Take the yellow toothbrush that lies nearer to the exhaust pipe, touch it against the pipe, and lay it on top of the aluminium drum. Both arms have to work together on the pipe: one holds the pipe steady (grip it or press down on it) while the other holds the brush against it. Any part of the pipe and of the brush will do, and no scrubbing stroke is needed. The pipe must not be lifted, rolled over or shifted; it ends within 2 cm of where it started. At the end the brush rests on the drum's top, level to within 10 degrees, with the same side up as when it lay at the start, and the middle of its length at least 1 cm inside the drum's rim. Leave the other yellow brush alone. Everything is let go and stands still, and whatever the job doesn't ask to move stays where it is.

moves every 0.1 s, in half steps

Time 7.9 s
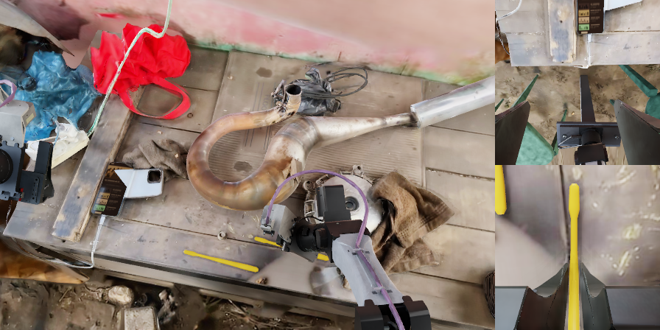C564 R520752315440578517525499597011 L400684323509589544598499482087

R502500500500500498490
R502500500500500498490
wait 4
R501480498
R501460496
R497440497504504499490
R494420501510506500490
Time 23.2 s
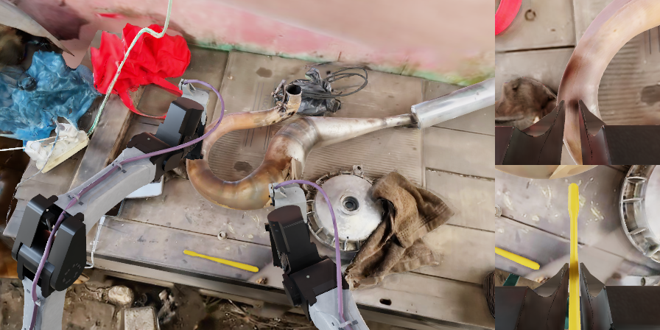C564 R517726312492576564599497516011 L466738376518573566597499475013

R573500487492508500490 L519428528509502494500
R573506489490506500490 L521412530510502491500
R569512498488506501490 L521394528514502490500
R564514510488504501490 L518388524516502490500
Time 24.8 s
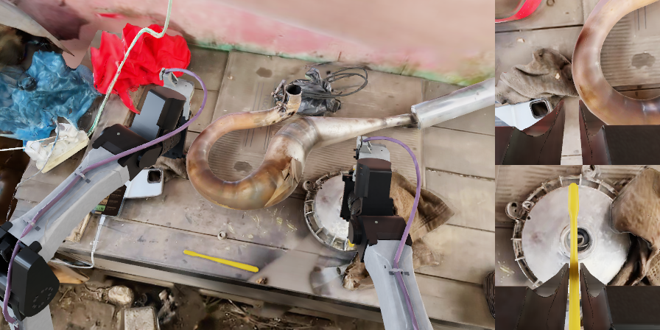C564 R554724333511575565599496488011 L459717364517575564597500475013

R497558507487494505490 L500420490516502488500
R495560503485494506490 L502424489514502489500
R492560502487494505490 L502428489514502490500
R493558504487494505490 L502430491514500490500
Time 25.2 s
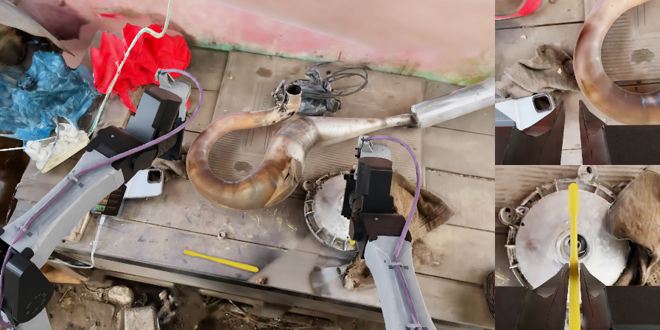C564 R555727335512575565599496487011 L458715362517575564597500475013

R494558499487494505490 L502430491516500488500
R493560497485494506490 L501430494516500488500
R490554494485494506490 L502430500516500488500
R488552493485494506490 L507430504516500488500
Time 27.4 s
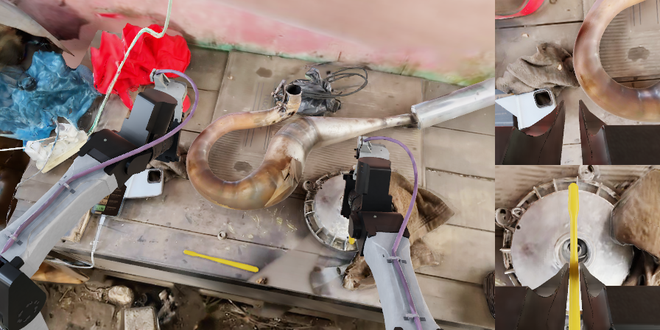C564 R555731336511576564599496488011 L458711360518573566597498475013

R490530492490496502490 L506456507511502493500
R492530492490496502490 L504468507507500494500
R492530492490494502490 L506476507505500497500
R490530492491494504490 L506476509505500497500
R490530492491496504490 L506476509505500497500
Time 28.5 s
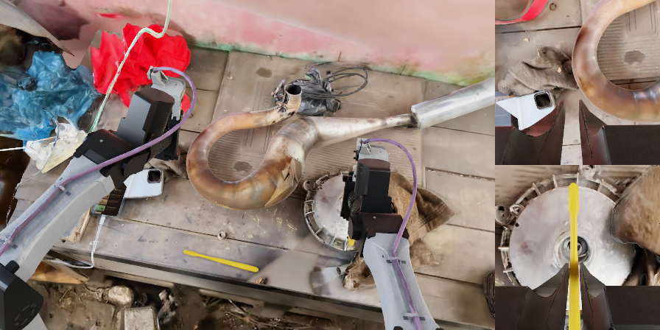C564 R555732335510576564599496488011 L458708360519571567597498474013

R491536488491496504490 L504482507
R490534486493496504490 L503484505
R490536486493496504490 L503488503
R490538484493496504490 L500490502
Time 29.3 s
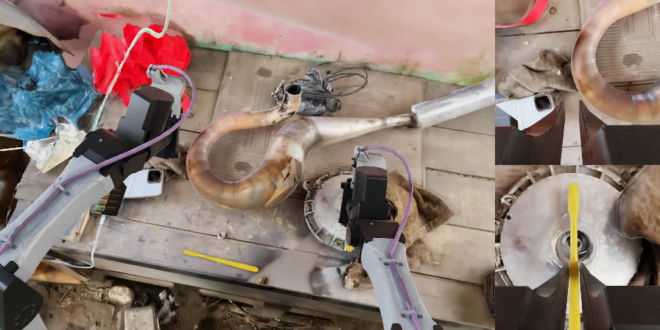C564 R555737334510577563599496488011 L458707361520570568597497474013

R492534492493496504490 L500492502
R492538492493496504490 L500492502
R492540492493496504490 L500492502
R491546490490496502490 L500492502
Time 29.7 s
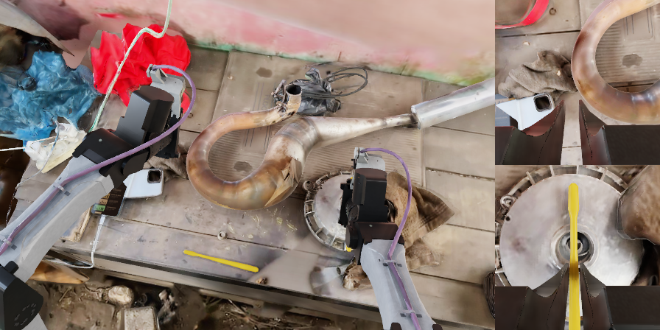C564 R555738334510576564599496488011 L458707361520570569597497474013

R491548490490496502490 L500494502
R491548490490496502490 L500496500
R500500500500500500490
R500500500
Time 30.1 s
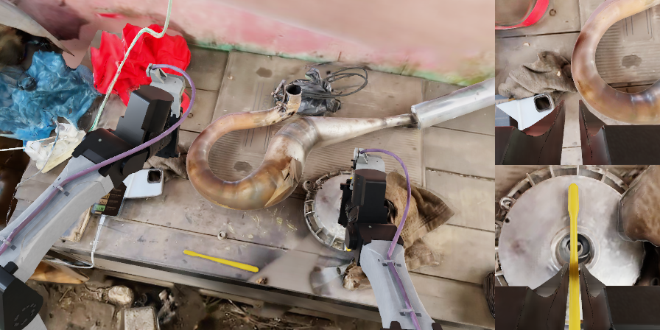C564 R555738334510575565599497488011 L458706361520570569597497474013

hold
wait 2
R498502500500500500518
R498502500500500500518
R498502500500500500515
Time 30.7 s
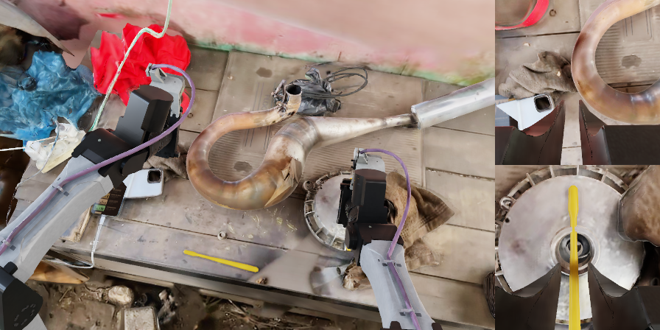C564 R555738334510575565599497488027 L458706361520570569597497474013

hold
hold
hold
R500470498
R499438496
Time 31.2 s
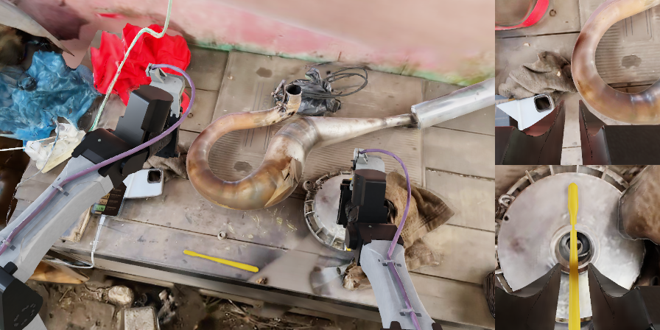C564 R555739333510577563599496488028 L458706361520570569597497474013

R498396484502500500517
R497358480510500500517
R495346460515500501510
R493354446515500501500
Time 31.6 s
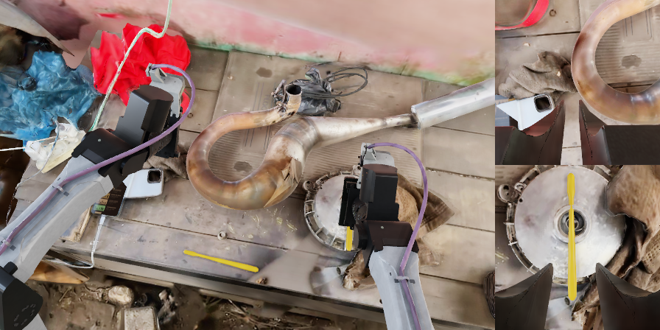C564 R555722326510578562599496488044 L458706361520570569597497474013

R495404460510500500500
R497446486508500500500
R498480500
R498492499
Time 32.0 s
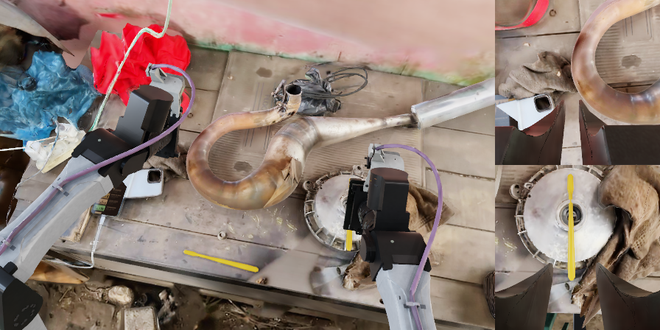C564 R555713323511575565599497488044 L459706361520570569597497474013

R496492499
R498492500
R498492500
R498492500
R498492500
R498492500
R499490502
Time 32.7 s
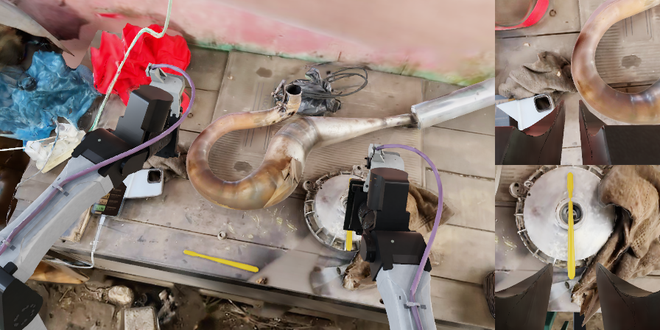C564 R555713323511576565599497488044 L459706361520570569597497474013

R499492502
hold
hold
hold
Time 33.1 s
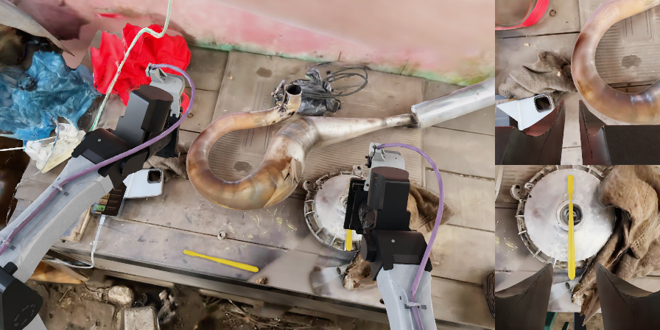C564 R555712323511575565599497488044 L459706361520570569597497474013

hold
hold
hold
hold
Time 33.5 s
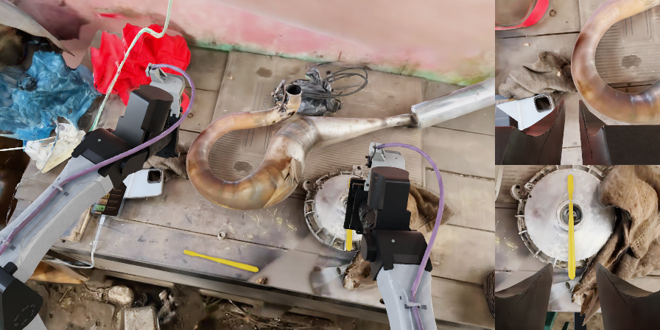C564 R555712323511575565599497488044 L459706361520570569597497474013

hold
hold
hold
hold
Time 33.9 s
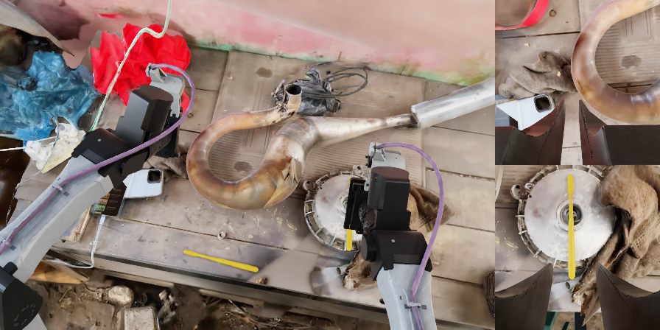C564 R555712323511575565599497488044 L459706361520570569597497474013

hold
hold
hold
hold
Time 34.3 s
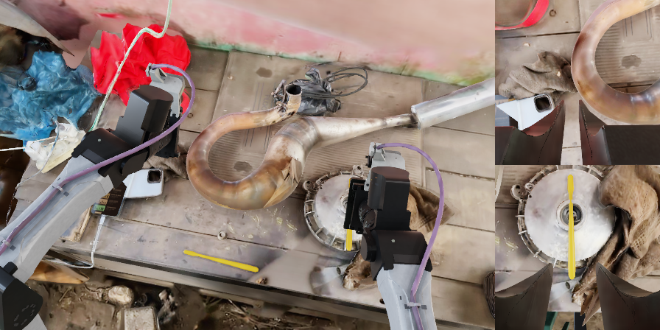C564 R555712323511575565599497488044 L459706361520570569597497474013

done
